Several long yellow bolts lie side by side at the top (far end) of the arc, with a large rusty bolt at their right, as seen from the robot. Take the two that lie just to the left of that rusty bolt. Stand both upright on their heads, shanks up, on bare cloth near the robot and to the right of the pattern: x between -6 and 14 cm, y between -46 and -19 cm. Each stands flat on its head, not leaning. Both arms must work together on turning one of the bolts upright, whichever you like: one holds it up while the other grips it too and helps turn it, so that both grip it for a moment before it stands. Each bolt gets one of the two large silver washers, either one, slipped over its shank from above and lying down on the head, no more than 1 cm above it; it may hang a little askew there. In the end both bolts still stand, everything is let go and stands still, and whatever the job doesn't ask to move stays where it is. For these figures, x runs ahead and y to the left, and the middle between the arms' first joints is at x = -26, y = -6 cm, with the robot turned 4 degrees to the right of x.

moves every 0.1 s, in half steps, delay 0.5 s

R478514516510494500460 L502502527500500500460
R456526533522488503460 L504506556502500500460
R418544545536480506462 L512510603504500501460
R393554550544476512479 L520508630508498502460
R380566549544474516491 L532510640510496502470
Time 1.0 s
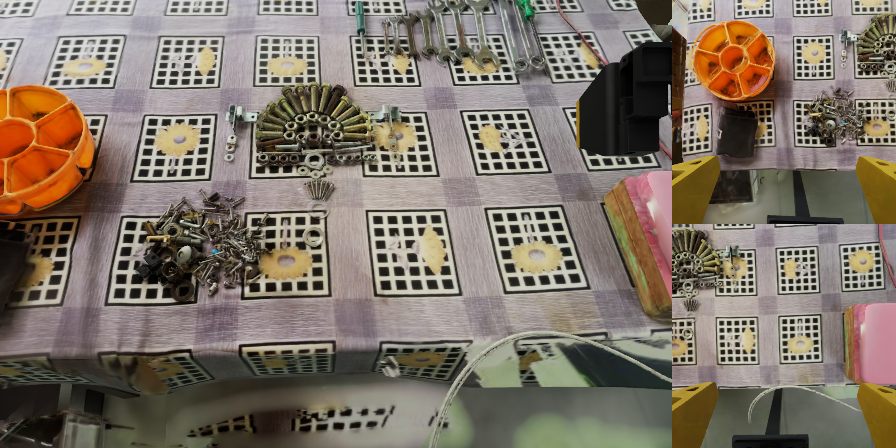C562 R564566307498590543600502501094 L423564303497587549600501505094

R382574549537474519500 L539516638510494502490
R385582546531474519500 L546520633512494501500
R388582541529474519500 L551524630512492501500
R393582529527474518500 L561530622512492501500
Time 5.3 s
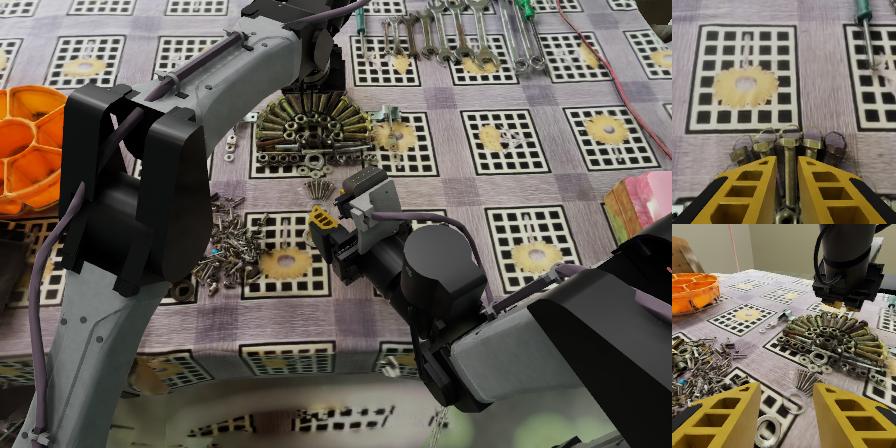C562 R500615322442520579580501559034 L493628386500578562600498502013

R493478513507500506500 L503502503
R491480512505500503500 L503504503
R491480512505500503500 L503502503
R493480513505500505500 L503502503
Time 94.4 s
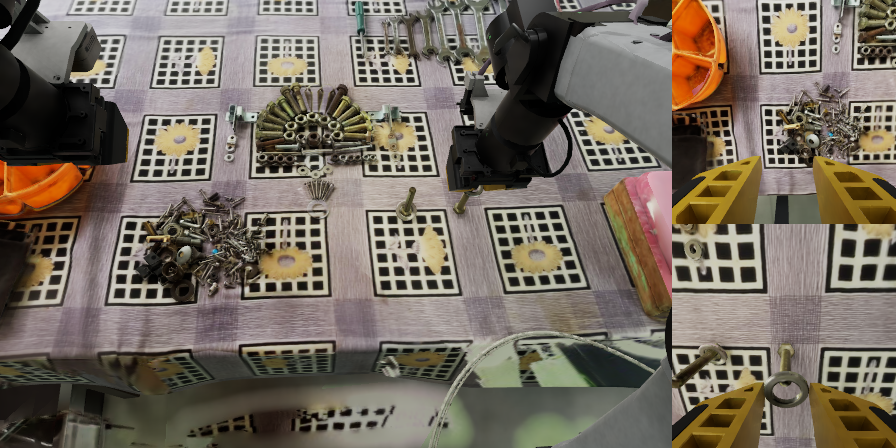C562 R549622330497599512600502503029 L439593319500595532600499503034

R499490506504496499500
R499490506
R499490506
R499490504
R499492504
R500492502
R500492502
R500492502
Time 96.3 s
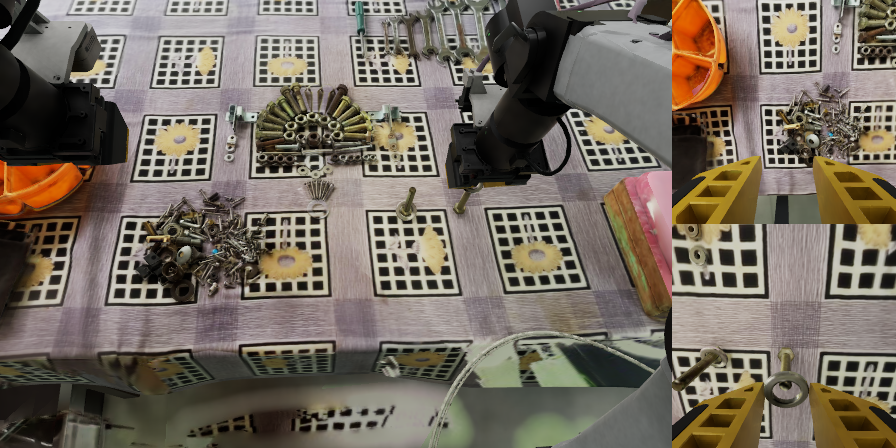C562 R549621331498599513600502505029 L439593319500595532600499503034

R500538484486500499500
R500538484486500499500
R500536484488500499500
R502536484488500499500
R502538484488500499500
R502538484486500499500
R502538484488500499500
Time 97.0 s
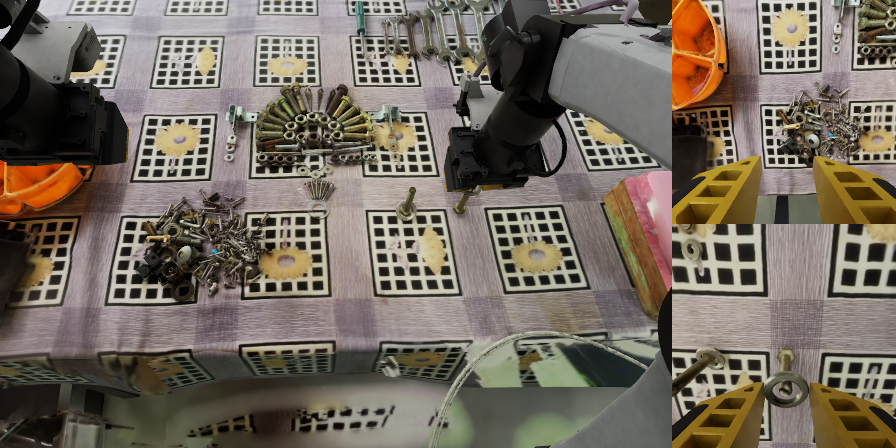C562 R549624331498599511600501505029 L439593319500595532600499503034

R501538486488500499500
R501534488490500500500
R501538488490500500500
R501536488490502500500
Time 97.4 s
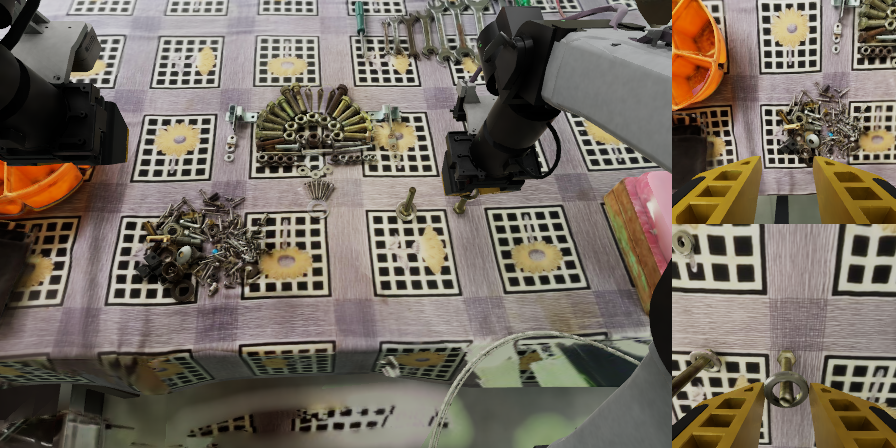C562 R549626331498600508600501505029 L439593319500595532600499503034

R501536486490502500500
R501538486488502499500
R501538486488502499500
R501538486488502499500
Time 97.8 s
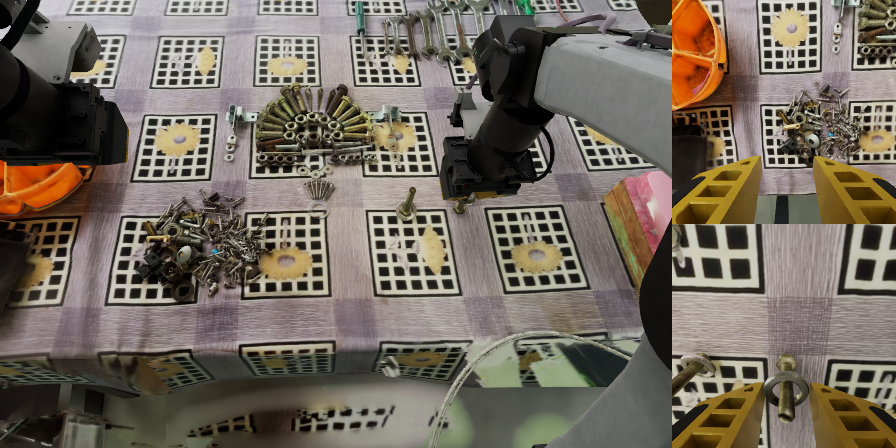C562 R549629331498600507600501505029 L439593319500595532600499503034

R501534486490502500500
R501534488490500500500
R501534486490502500500
R502536484488502499500
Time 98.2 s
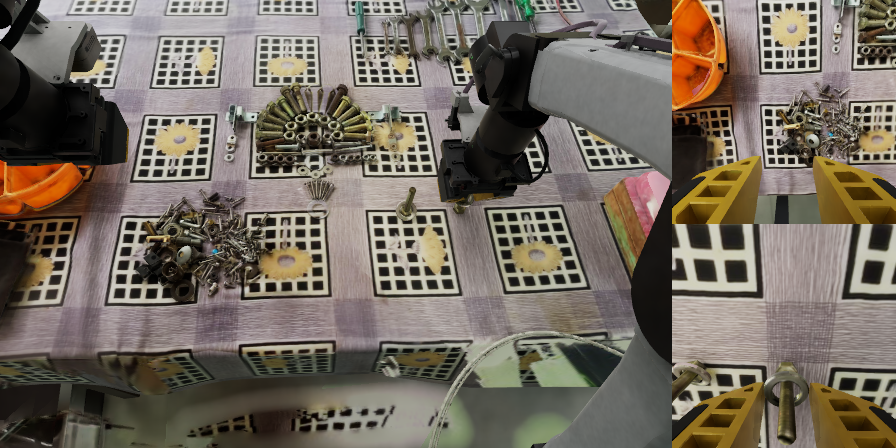C562 R549632331499600505600501505029 L439593319500595532600499503034

R502534482488500499500
R502534482488502499500
R500534482488502499500
R500538480485502501500
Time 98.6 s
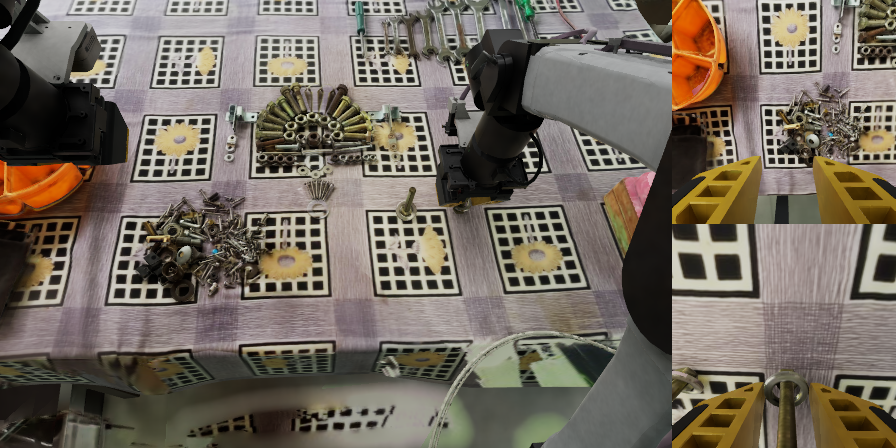C562 R549634331499600503600501505029 L439593319500595532600499503034

R500500500500500500500
hold
hold
hold
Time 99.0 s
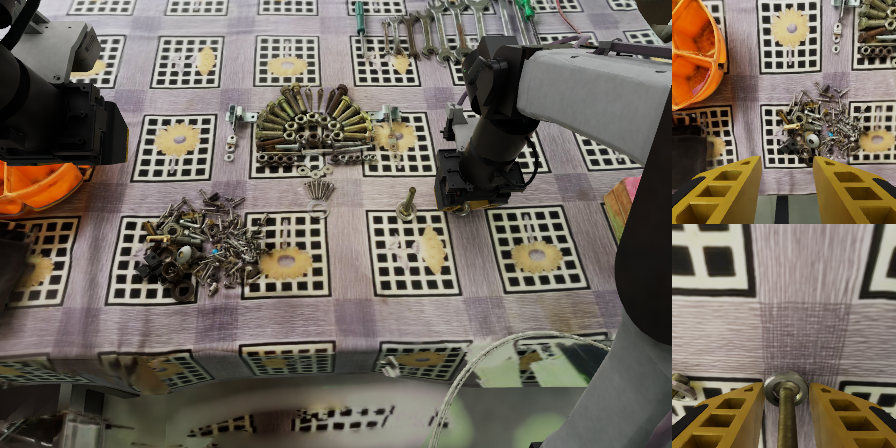C562 R549636331499600501600501505029 L439593319500595532600499503034

R500502498500500500514
R500502498500500500510
R500502498498500500505
R501502496
R501502496
R501502496
hold
R499472504508500500500
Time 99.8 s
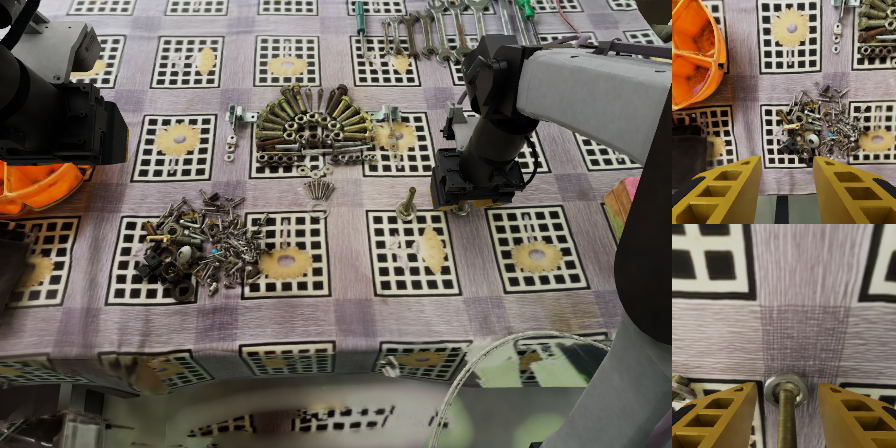C562 R549636331499600502600501505039 L439593319500595532600499503034

R500442510518500502500
R499412514526500502500
R498392516532500503500
R500394510532500503500
R499398506530500503500
R505422477520502504500
R511444451509504506500
R512468435500504508500
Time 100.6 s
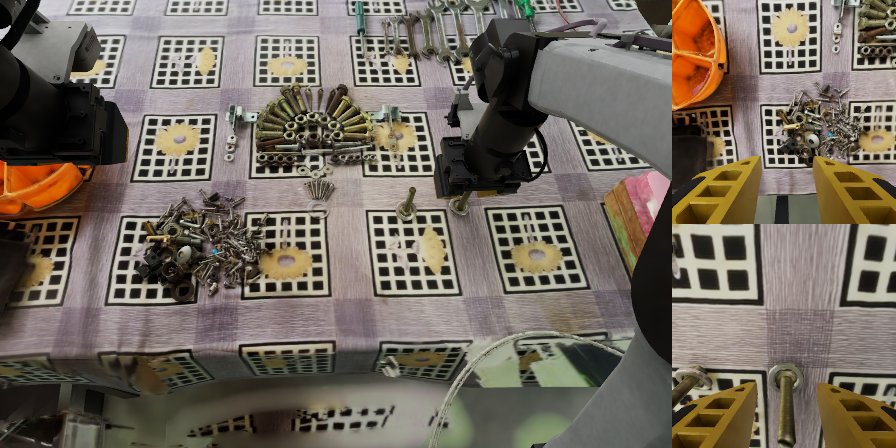C562 R549626333498599513600501506039 L439593319500595532600499503034

R512488429494504509500
R508504457495502505500
R498512483
R494518501494498501500
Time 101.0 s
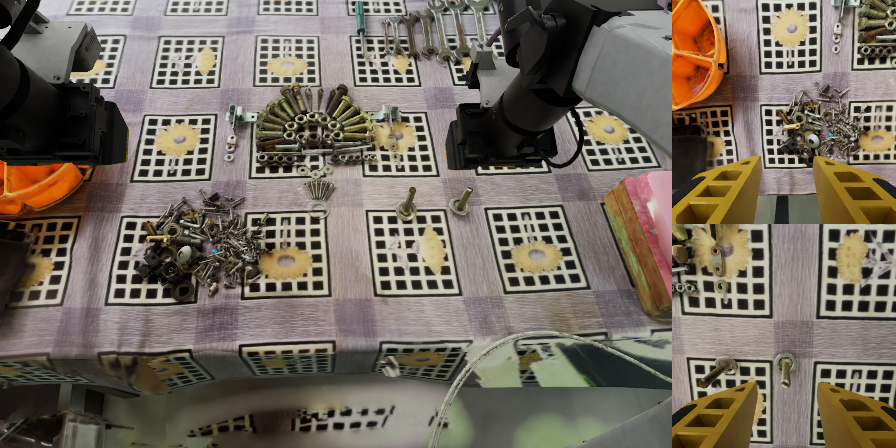C562 R549611333497596528600501506039 L439593319500595532600499503034

R492522508494498499500
R493522511
R493514513
R497504512
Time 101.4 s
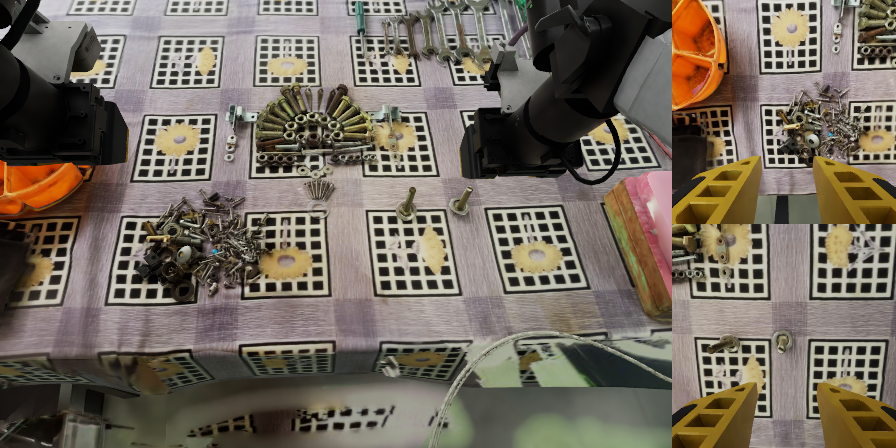C562 R551607328497596528600502504039 L439593319500595532600499503034

R500504508
R499504506
R499506504
R499506504
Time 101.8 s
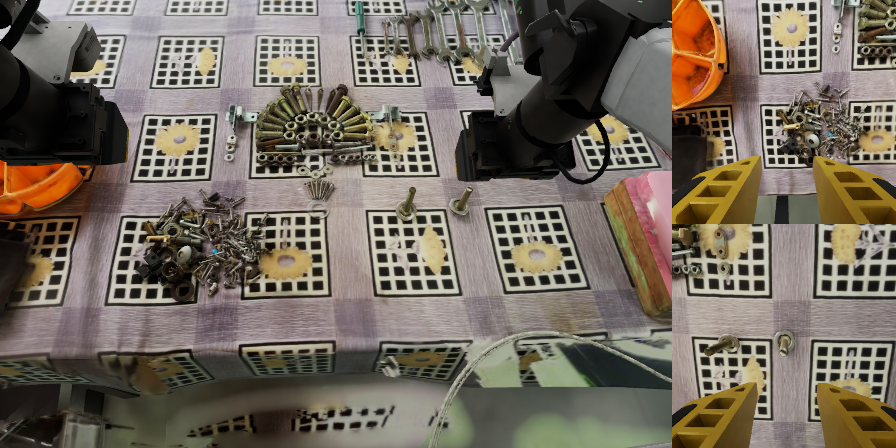C562 R550610328497597525600502505039 L439593319500595532600499503034

R499506504
R499506504
R499506504
R500504502
R502502502
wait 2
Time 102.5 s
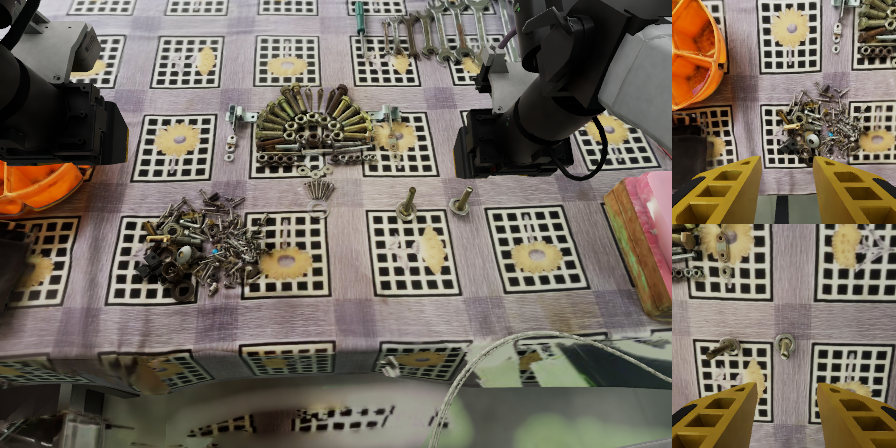C562 R549610329497597526600502506039 L439593319500595532600499503034

hold
hold
hold
hold
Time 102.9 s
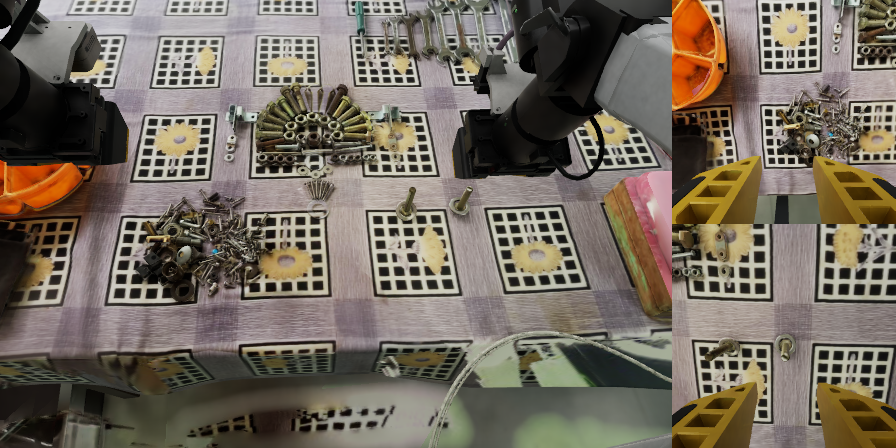C562 R549610329497597525600502506039 L439593319500595532600499503034

hold
hold
hold
hold
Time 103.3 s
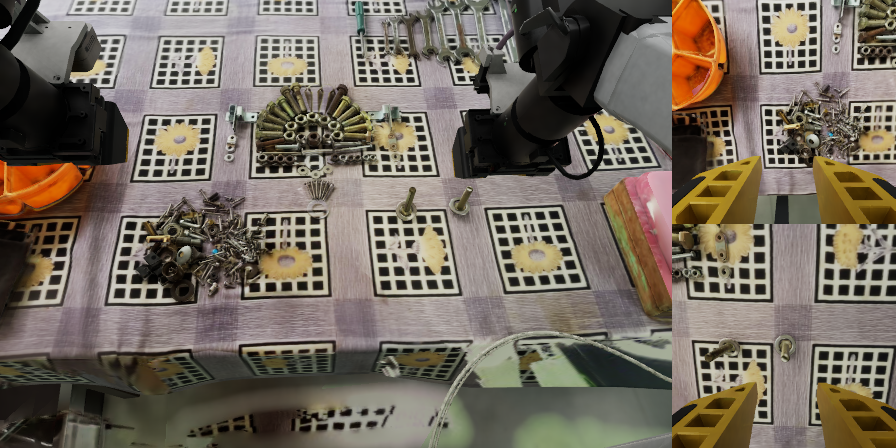C562 R549610329497597525600502506039 L439593319500595532600499503034

hold
hold
hold
hold
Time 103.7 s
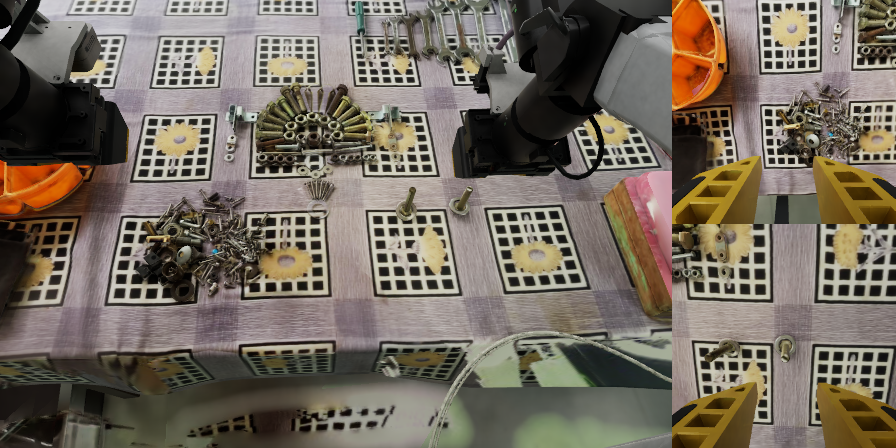C562 R549610330497597525600502506039 L439593319500595532600499503034

done
